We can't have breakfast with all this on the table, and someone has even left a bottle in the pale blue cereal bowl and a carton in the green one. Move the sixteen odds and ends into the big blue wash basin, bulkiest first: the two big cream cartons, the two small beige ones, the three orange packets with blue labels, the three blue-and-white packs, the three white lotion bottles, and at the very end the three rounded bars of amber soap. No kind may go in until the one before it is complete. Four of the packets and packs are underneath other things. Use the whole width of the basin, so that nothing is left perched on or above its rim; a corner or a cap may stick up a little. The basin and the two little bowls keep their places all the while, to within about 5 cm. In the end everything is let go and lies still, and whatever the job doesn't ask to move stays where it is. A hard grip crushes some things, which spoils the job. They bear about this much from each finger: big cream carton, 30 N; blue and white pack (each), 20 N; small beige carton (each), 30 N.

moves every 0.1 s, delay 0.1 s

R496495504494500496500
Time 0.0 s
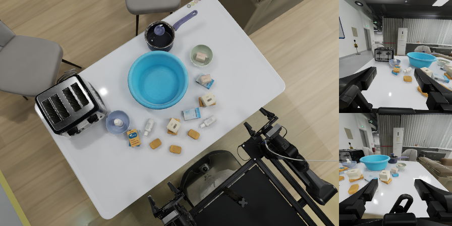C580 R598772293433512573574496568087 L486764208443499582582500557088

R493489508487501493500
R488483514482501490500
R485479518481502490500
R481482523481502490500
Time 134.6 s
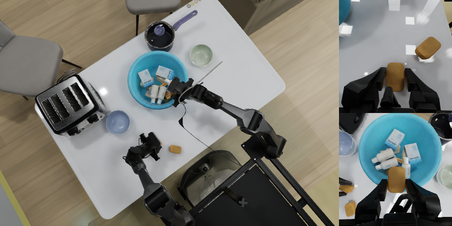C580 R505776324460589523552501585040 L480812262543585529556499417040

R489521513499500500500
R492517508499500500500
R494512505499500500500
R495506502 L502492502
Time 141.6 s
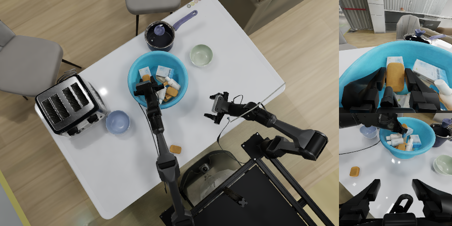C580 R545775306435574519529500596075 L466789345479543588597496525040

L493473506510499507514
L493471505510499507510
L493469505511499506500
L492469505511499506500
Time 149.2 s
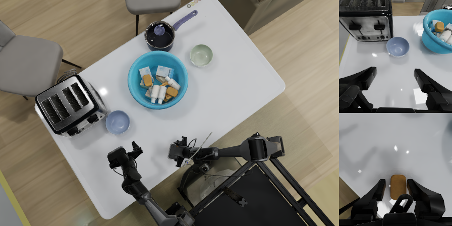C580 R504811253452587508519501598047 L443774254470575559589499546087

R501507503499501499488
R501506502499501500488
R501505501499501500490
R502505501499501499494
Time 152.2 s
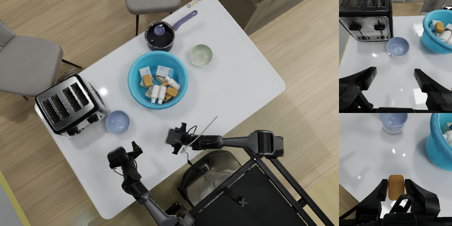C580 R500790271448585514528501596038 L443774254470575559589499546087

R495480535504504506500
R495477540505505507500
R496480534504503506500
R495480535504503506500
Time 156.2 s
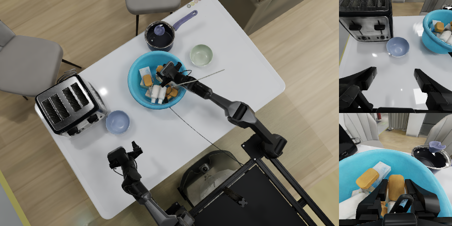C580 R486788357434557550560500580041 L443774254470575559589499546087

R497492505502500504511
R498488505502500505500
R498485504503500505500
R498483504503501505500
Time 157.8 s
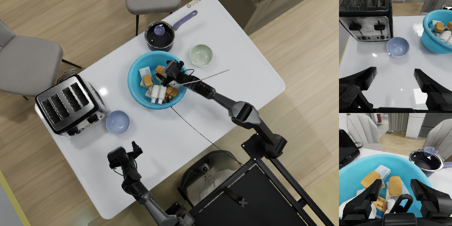C580 R490780355433554550560500580077 L443774254470575559589499546087

R523493476498495497500
R525501472497494495500
R529506469497493494500
R520507478497495495500
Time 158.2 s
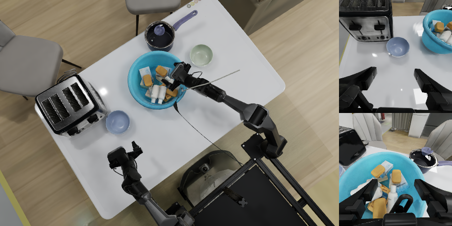C580 R498774347432558546555499583087 L443774254470575559589499546087

R520509478497495496500
R523512475496494495500
R529515470496493493500
R520515478496495495500
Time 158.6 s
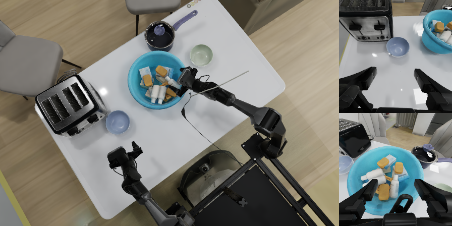C580 R507772338432561540550498587087 L443774254470575559589499546087

R520516478496495495500
R523518475495494494500
R529520470494493492500
R520520477495495494500
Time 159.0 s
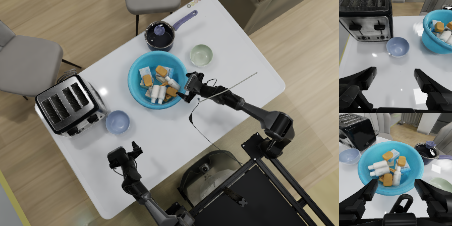C580 R515771331431564535543497590087 L443774254470575559589499546087

R521522476494495493500
R522525474493494492500
R524526473492494492500
R521526475492494492500
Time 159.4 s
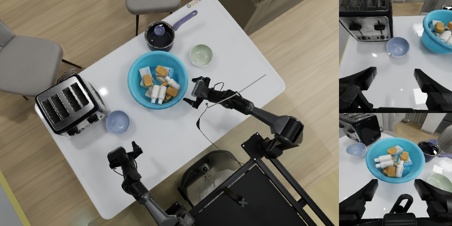C580 R523769324431566531538496593087 L443774254470575559589499546087

R513526483493496493500
R510527485493497493500
R509527486492497494500
R510528486492497493500
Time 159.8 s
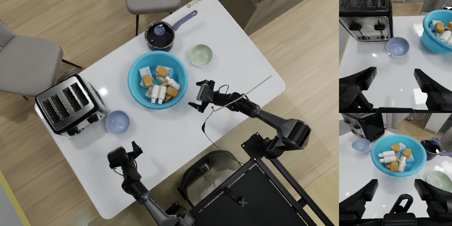C580 R527768319431567528534496594087 L443774254470575559589499546087

R508528487492497493500
R507528487492498494500
R507529488492498494500
R507529488492498494500
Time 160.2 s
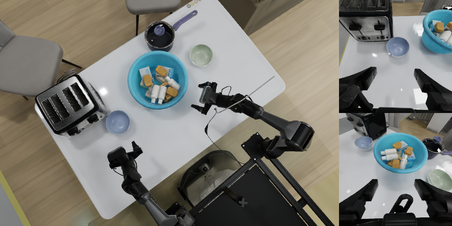C580 R530768317432568526531496595087 L443774254470575559589499546087

R506528488492498493500
R504528490492499493500
R502528492491499494500
R501529493492499494500
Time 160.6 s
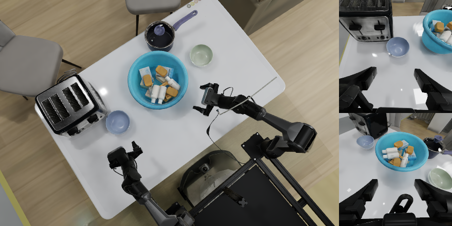C580 R532768315432569525530496595087 L443774254470575559589499546087

R501530493492499494500
R500529494492499494500
R500529494492499494500
R499526495493500495500
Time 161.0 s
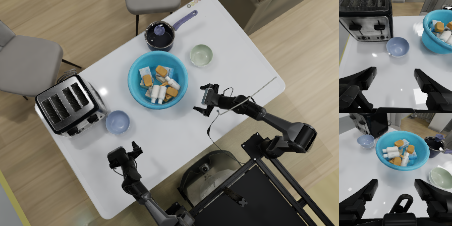C580 R532769314432570523530497595087 L443774254470575559589499546087

R500520497495500496500
R500511498497500498500
R500504499
hold
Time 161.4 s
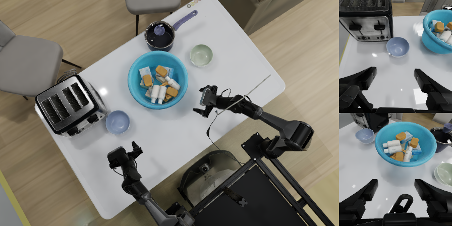C580 R532775313435573520530501596087 L443774254470575559589499546087

hold
hold
hold
hold
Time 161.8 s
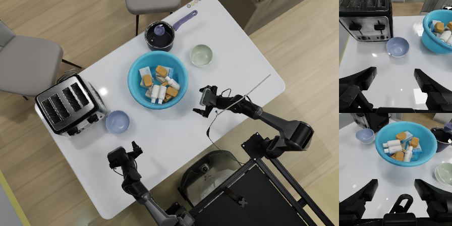C580 R532775313435573519530501596087 L443774254470575559589499546087

hold
hold
hold
hold
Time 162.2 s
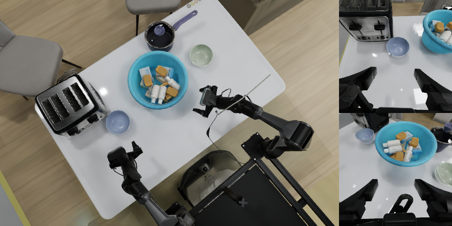C580 R533775313435573519530501596087 L443774254470575559589499546087

hold
hold
hold
hold
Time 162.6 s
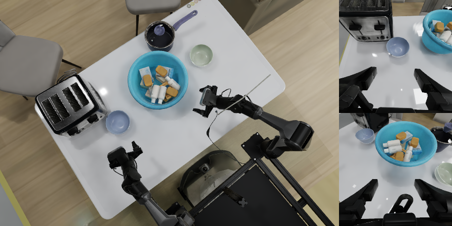C580 R533775313435573519530501596087 L443774254470575559589499546087

done
